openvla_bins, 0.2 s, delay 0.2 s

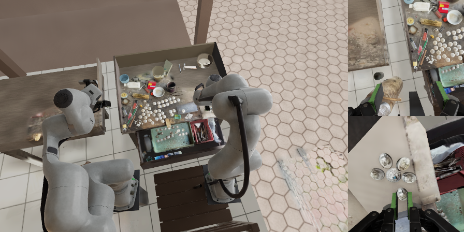R 241 -59 1382, 1 48 88, -15 87 -47, 19. L -397 -55 997, -3 1 100, 100 -7 3, 88. Camera 1238, 0 -47 -88

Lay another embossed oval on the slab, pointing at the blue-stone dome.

128 128 128 128 128 128 0 128 128 128 128 128 128 255
